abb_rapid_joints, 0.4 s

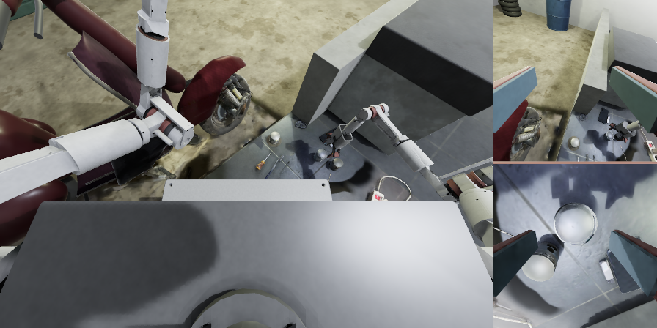R joints 138 -51 -142 -66 59 84 -78, 537 -448 101, 1 2 -100, 100 9 1, 77. L joints -143 -114 124 -99 -6 90 -24, 721 -57 766, 70 -57 -44, -55 -81 18, 78. Torso joints 13. Base. Camera 117 1 947, 37 0 -93, 0 -100 0
T_ROB_R: MoveAbsJ [137.5,-50.9,-141.6,-66.0,58.9,83.7,-77.9], vmax, fine, tool0;
T_ROB_R: g_MoveTo 76.7;
T_ROB_L: MoveAbsJ [-143.1,-114.3,124.2,-98.7,-6.4,89.7,-24.2], vmax, fine, tool0;
T_ROB_L: g_MoveTo 78.2;
Set_torso [13.3];
Set_base [0.0,0.0,0.0];

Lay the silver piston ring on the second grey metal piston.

T_ROB_R: MoveAbsJ [131.9,-38.1,-139.6,-77.2,67.4,79.1,-60.4], vmax, fine, tool0;
T_ROB_R: g_MoveTo 78.2;
Set_base [0.0,0.0,0.1];
